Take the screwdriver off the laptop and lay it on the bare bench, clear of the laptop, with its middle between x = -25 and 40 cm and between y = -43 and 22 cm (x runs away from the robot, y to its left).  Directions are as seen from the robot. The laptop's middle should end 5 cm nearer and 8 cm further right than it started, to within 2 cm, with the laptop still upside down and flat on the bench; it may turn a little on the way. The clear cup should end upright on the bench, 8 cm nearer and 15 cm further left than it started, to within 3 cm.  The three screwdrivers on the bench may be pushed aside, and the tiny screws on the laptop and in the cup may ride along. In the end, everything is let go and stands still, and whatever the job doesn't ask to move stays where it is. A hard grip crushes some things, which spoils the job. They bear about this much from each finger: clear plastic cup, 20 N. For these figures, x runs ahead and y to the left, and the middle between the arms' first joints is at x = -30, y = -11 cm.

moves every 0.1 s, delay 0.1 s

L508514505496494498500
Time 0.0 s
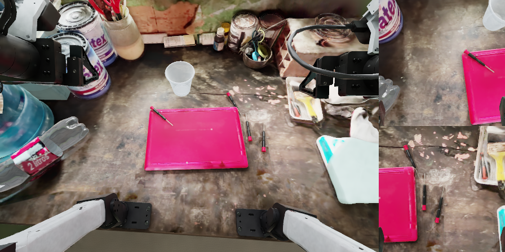C565 R569564305500589546600501498098 L435560311503586551600500494098

L517528511492487497500
L528547520487476494482
L533560526484466493482
L535567528481459492475
L535569528481455493483
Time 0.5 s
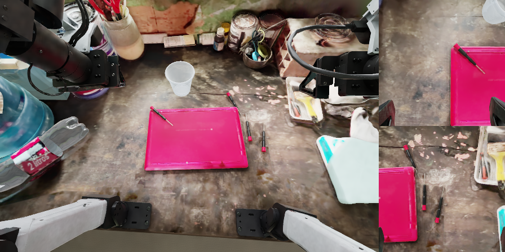C565 R569564305500589546600501498098 L447577317501594535599495510077

L534569527482453493475
L534570526482453493483
L529570522483455493478
L526567520485457493486
L520550516493469493493
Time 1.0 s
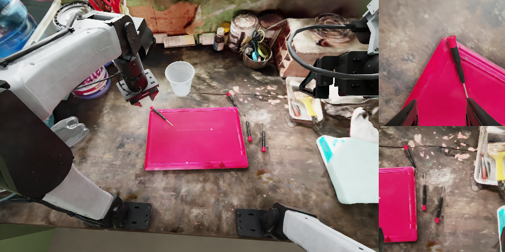C565 R569564305500589546600501498098 L460610326495600502581503559038

L515538512499480495500
L510518506502489496500
L506510499499494498500
L504505500499497498500
L504504501
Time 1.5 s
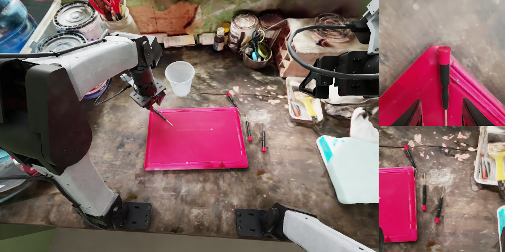C565 R569564305500589546600501498098 L463622329498600498567502574034

L504504501
L504504501
L503503500
L502502500
hold
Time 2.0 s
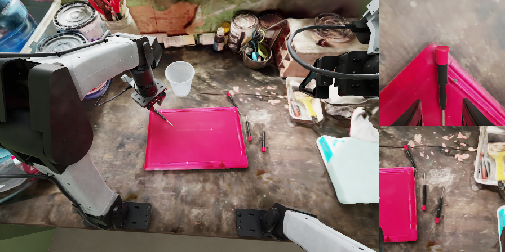C565 R569564305500589546600501498098 L464623329499600498566502575034

hold
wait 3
L500514500500498501500
L500528500500497500500
L499530497498497501500
L498523495498498501500
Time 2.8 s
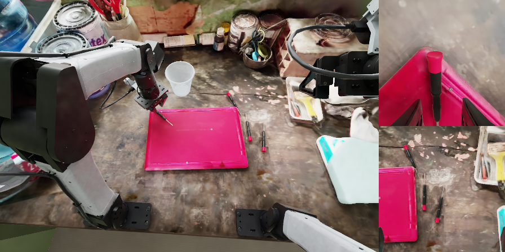C565 R569564305500589546600501498098 L465628330500600499565501576034

L499510498
L499502499
hold
hold
L500498501
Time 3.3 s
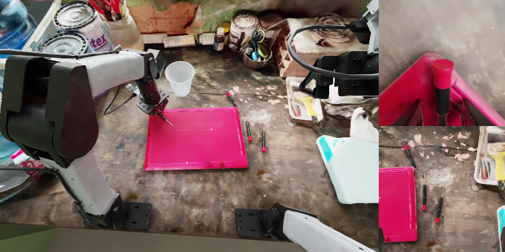C565 R569564305500589546600501498098 L464633329500600498564502577034

L500498501
L500498501
L500498501
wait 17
L500499501500500500472
L500499501500500500472
L500499501500500500489
hold
hold
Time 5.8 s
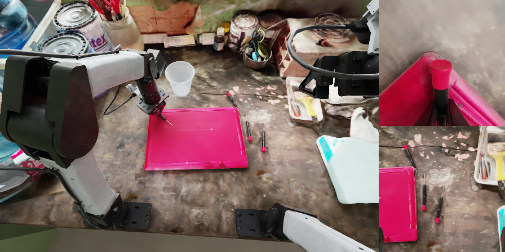C565 R569564305500589546600501498098 L464633329500600498564502577010

hold
L494486500501503500504
L488473499501505500500
L465471493501515499500
L443474492503524499500
L431492487502529499500
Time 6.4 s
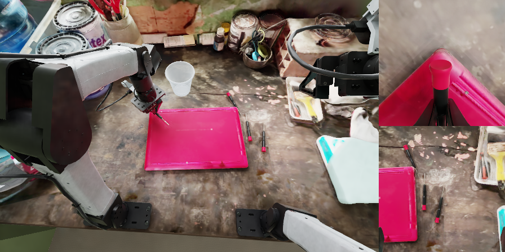C565 R569564305500589546600501498098 L459626328500600499568501573010

L434512477498533501500
L455531477495530501500
L472538484496527501500
L487534488497519500500
L493532487495512500500
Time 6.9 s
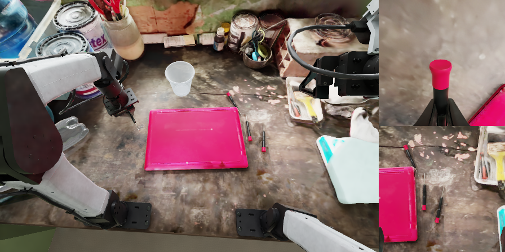C565 R569564305500589546600501498098 L439629325500600502584499554010

L496526486494507500500
L497521486494504500500
L496516488495503500500
L497515489495502500500
L496514489495502500500
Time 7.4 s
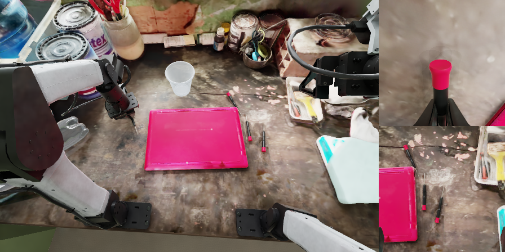C565 R569564305500589546600501498098 L438633325500600502589499545010

L496514489495501500500
L497512491496501500500
L498507495
L499503498
hold
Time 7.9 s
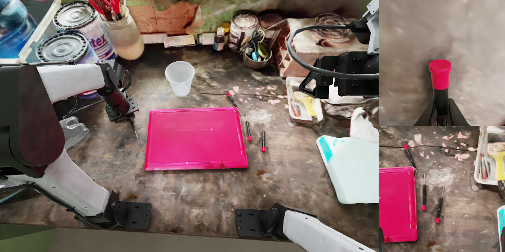C565 R569564305500589546600501498098 L438636322500600498590500544010

hold
hold
L500500500500500500518
L500500500500500500518
L500500500500500500511
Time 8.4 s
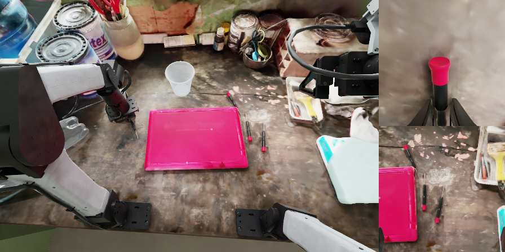C565 R569564305500589546600501498098 L437636322500600498590500544021

hold
hold
hold
L502486500499498500509
L504472501499497499509
L524468514496487496540
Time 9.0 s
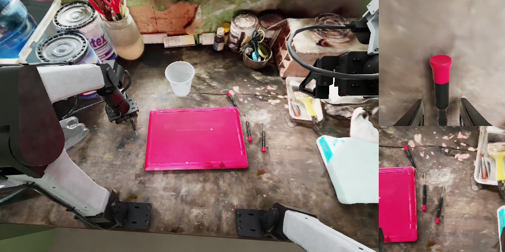C565 R569564305500589546600501498098 L438636320501600495590502544033

L545467533497478494539
L558481539497472493525
L564495532494469492508
L548509521495474493500
L534517515497481495500
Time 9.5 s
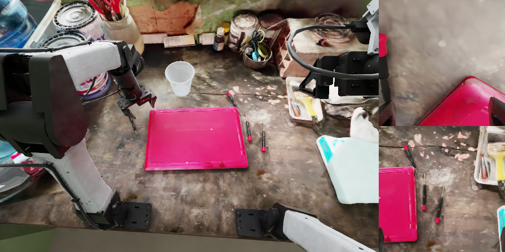C565 R569564305500589546600501498098 L452630329507599487578503562079

L520516509499488496500
L513513508500492497500
L510505505501496498500
L509501502500497498500
L509499500
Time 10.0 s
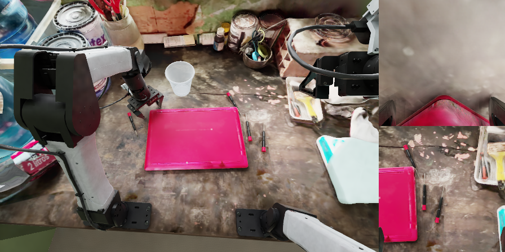C565 R569565305500589546600501498098 L457637332510598486570503571079

L509499499
L508499499
L508499499
L507499500
L505499500
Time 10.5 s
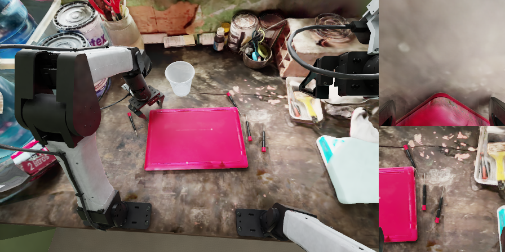C565 R569565305500589546600501498098 L458637332511598486569502572079

L502499500
hold
hold
hold
L505500492
L510502483
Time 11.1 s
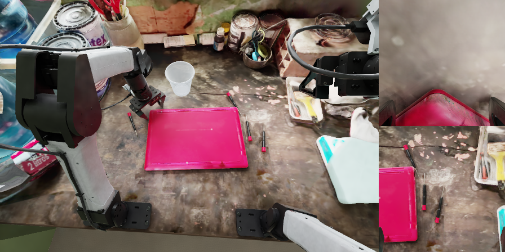C565 R569565305500589546600501498098 L459637331512598486569502573079

L515503472
L519500465
L527499464
L535499461495500497500
L540498462495501496500
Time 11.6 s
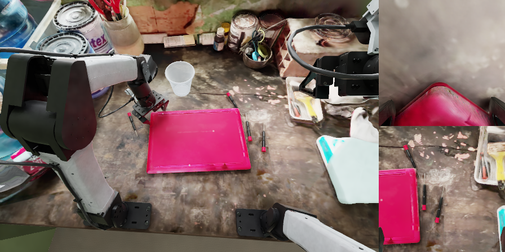C565 R569565305500589546600501498098 L463637326508599491568501573080

L540498464496501496500
L531497472496500495500
L529496474496500495500
L526498476497500495500
L527498475497500495500
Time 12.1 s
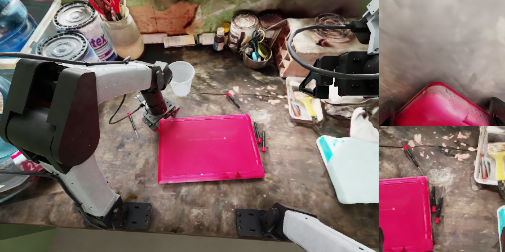C565 R569565305500589546600501498098 L472637318507599490569502573081

L526497477496500494500
L524497478496500494500
L522499480496500494500
L522500479496501494500
L521498479496501494500
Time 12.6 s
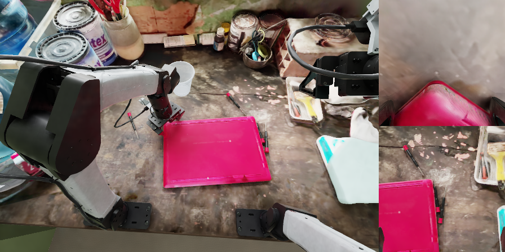C565 R569565305500589546600501498098 L477637315506599490568503573081

L521497478495501494500
L521497479495501494500
L520495481496501493500
L518495483496501493500
L516496484496502493500
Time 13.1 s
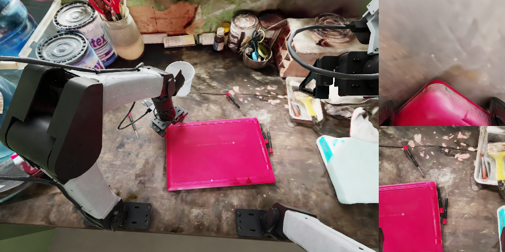C565 R569565305500589546600501498098 L479637313506599491568503574081

L515495485496502493500
L515495486496502493500
L500500500500500500500
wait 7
L496488507
L491476514
L497460528507512503500
L505451542516524505500
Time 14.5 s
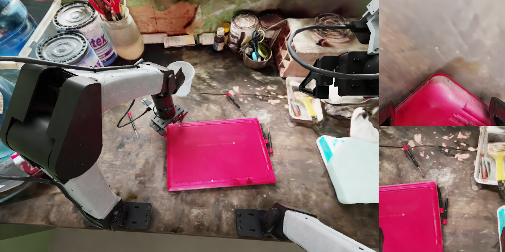C565 R569565305500589546600501498098 L479633314505599488568506573081

L515449549524536509486
L519450548527543513486
L520451546528546516482
L518450548529546518488
L517452551529546520483
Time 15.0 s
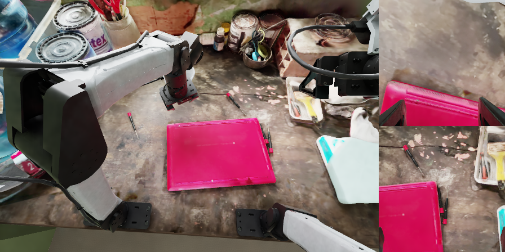C565 R569565305500589546600501498098 L489615330500599516593494537059

L519452554530546520488
L515466558529545520486
L510479558527542520491
L500495549519532519495
L494505538512522517500
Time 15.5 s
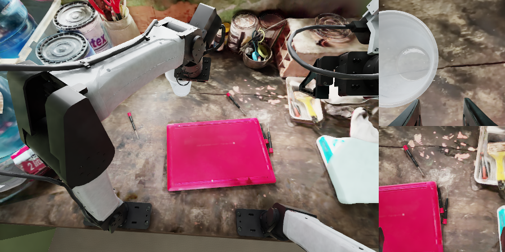C565 R569565305500589546600501498098 L501602350506586551598503482037

L488505526506512513500
L488499517504506509500
L490492512505502505500
L491487512505500503500
L491488511505499503500
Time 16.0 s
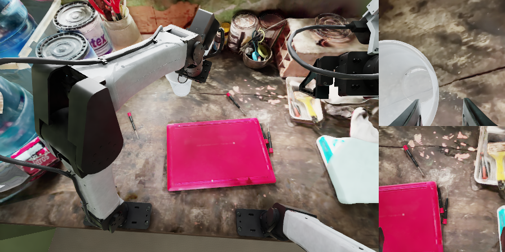C565 R569565305500589546600501498098 L501607355506585553593514467036

L491488511505499503500
L492490510504499502500
L495492507503499501500
L497495504
L500497501
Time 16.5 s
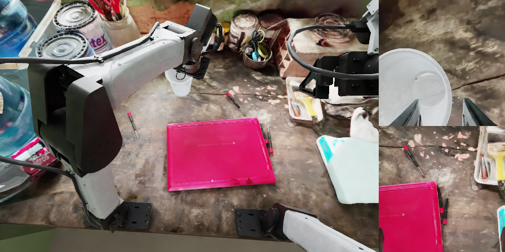C565 R569565305500589546600501498098 L499604358504583556593517468036

L501498500
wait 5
L503509502
L505520505
L504531505
L500544503496500502500
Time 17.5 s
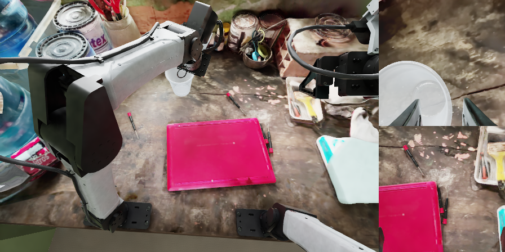C565 R569565305500589546600501498098 L501603361506579561594516469036

L497545498494500504487
L495539494493500504487
L494528494494500503493
L494522494495500503500
L494522493495500503500
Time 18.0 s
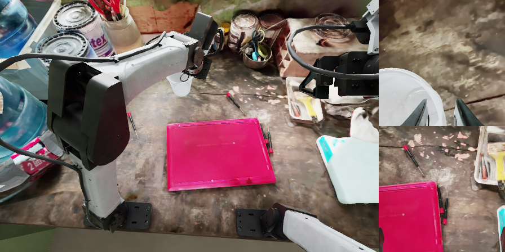C565 R569565305500589546600501498098 L502609363506579561594516469023

L494522493495500503500
L494522493495500503500
L495519494495500503500
L497512496497500502500
L498506497
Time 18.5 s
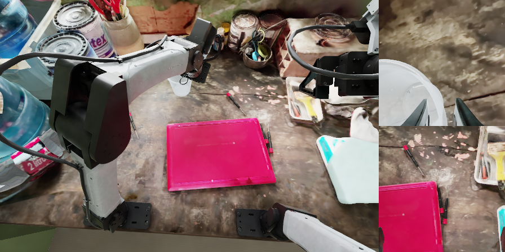C565 R569565305500589546600501498098 L501613362504581558594517469023

L499502498
hold
hold
hold
L500499500500500500492
L500499500500500500492
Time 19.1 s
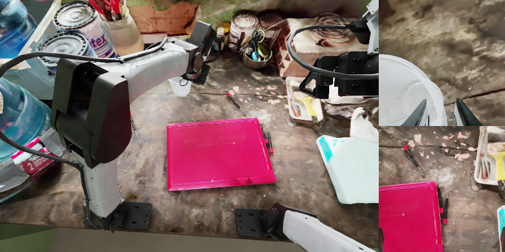C565 R569565305500589546600501498098 L500615361504582557593518469021

L500499500500500500490
L500499500500500500493
hold
hold
hold
